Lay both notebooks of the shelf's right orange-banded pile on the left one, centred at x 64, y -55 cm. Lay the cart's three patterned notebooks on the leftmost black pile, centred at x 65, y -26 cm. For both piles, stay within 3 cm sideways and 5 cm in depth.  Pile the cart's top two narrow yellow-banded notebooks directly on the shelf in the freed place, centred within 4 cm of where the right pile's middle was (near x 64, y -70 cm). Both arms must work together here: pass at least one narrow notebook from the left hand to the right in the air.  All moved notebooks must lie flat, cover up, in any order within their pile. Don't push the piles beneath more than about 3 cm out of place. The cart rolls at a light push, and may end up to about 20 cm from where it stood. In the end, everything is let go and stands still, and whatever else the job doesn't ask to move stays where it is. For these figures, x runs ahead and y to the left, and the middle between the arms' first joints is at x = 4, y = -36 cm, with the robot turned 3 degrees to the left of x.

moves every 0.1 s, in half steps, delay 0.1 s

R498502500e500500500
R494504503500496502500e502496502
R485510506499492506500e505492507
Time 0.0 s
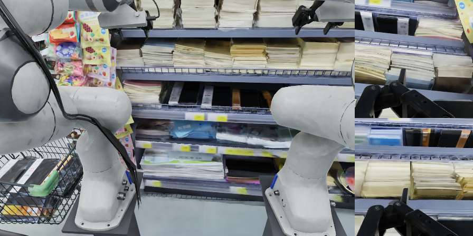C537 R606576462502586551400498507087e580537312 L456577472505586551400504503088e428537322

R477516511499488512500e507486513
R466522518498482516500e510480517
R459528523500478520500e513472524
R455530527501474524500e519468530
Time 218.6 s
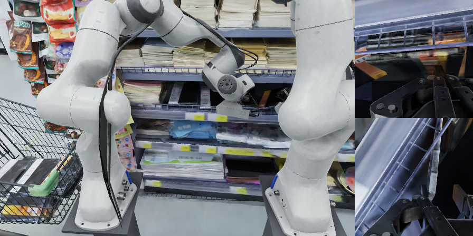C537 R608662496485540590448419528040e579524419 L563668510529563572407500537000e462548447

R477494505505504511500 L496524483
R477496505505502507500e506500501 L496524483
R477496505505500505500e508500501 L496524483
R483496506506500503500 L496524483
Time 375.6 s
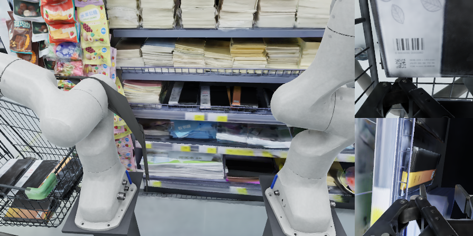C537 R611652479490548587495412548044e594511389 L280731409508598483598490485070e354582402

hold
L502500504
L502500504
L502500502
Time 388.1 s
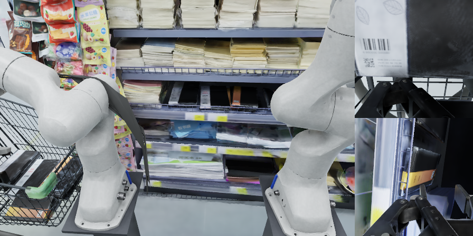C537 R611652479490548587495412548044e594511389 L285730425509599485598489482070e356581408

L502498516
L502500514
L500500514
L501500512
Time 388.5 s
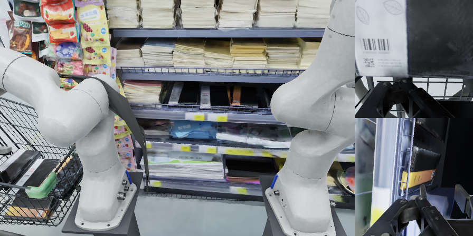C537 R611652479490548587495412548044e594511389 L285730426508599485598489481070e357581408

L501500510
L501500510
L501500510
L501500510
L501500510
L501500510
L501500510
L501500510
L501500510
L502498518506498499500
L503498525508500499500
L504498531508500499500
L506498537508502499500
L505498543508502499500
L505498545508504499500
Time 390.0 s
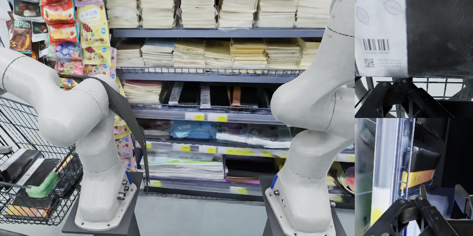C537 R611652479490548587495412548044e594511389 L285730427509599485598489481070e357581409

L503498547506504499500
L503500545506504499500
L503500543506506501500
L501502540504506500500
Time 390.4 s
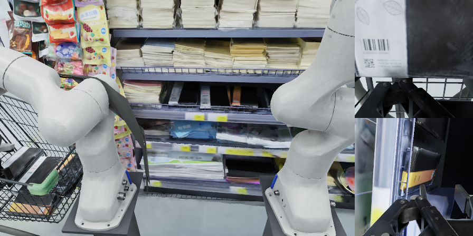C537 R611652479490548587495412548044e594511389 L286729432509599487597488479070e357581410

L502502536504506500500
L500502534504506500500
L499504526
L497504524
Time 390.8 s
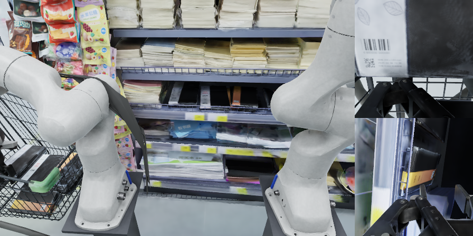C537 R611652479490548587495412548044e594511389 L287729436509599487597489477070e358581411

L497504524
L496504520502504500500
L495504522
L497506526502504500500
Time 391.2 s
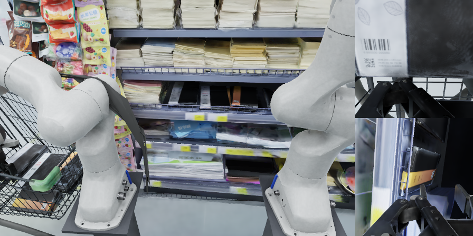C537 R611652479490548587495412548044e594511389 L288729438508599487596489476070e358581412

L495506524
L495508522
L494508517
L494508513
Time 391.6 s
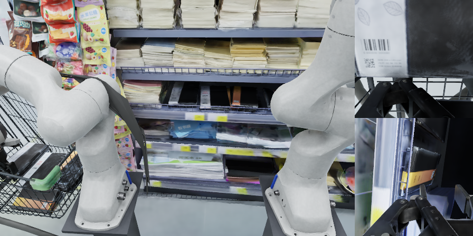C537 R611652479490548587495412548044e594511389 L288729440509599487596488475070e358581413

L493508511
L493508509
L493508507
L493508507
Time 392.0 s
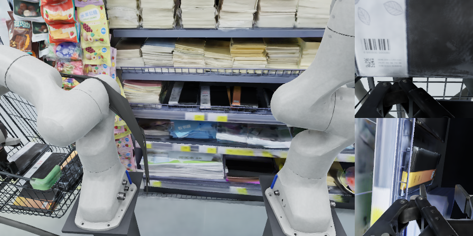C537 R611652479490548587495412548044e594511389 L288729440508599487596489475070e358581413

L493508507
L493508507
L493508507
L493508507
L493508507
L493508507
L493508507
L494508513504502500500
L496510520504504500500
L497510522
L497510528504506500500
L498510532504506500500
L498510530504506500500
L499510526504506500500
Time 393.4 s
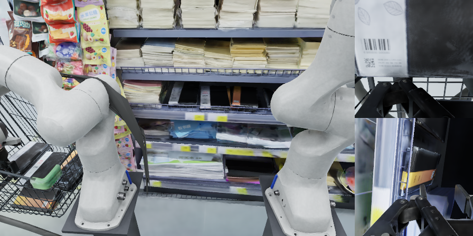C537 R611652479490548587495412548044e594511389 L288729442508599488596489474070e358582414

L498510520
L496510514
L495510507
L496510504
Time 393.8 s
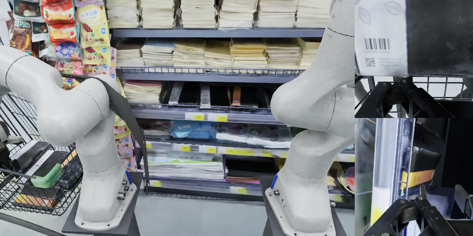C537 R611652479490548587495412548044e594511389 L288729445508599488596489473070e359582414

L494508501
L494508499
L494508499
L494508499
L494508499
L494508499
L494508499
L494508499
L494508499
L495508505
L497510512
L498510516
L497510522
L499510526502504500500
L501510526
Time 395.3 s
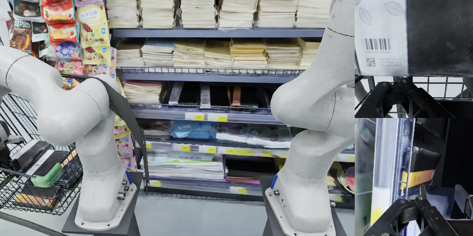C537 R611652479490548587495412548044e594511389 L288729446508599488595489472070e359583415

L501510522
L502510518
L501510512
L499510508
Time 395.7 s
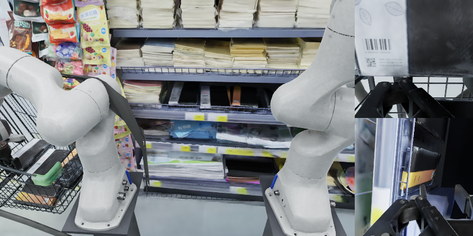C537 R611652479490548587495412548044e594511389 L289729448508599489595489471070e359583415

L500510504
L500510502
L500508502
L500508502
L500508502
L500508502
L500508502
L500508502
L500508502
L500508502
L498498496500502500506
L495488487500502500506
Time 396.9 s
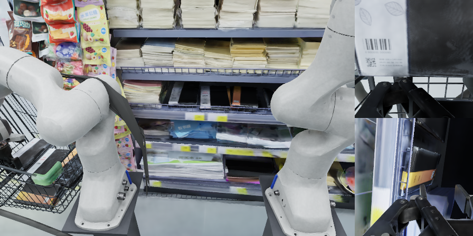C537 R611652479490548587495412548044e594511389 L289729449508599489595489471070e359583416

L495440493500502500516
L492392497500502500512
L494394497500502500509
L501410492
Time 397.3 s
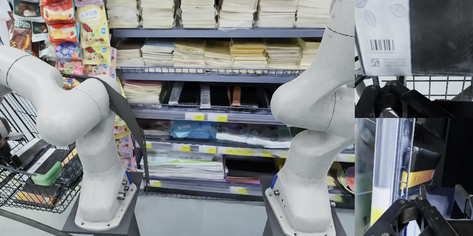C537 R611652479490548587495412548044e594511389 L287725450507599489595490470087e359581416

L512440485
L520468480
L523484477
L519488472
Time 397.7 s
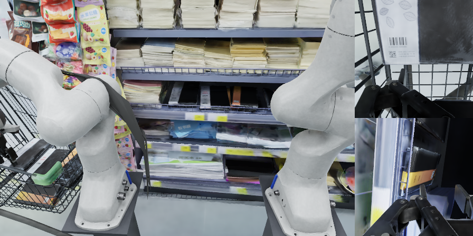C537 R611652479490548587495412548044e594511389 L286717452507599490594490469088e360575415

L512488465
L508490467
L507496473
L504502484
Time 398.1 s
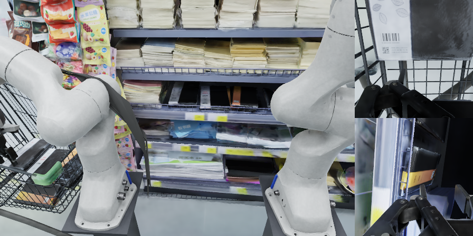C537 R611652479490548587495412548044e594511389 L287716450508599489595489470088e360573414

L502504496
L500506504
L497506506
L495504507
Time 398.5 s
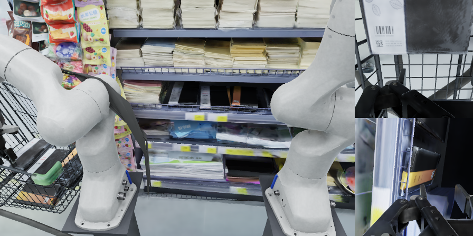C537 R611652479490548587495412548044e594511389 L288715447509599489595488470088e360571414

L495504505
L496504504
L496504502
L494504499
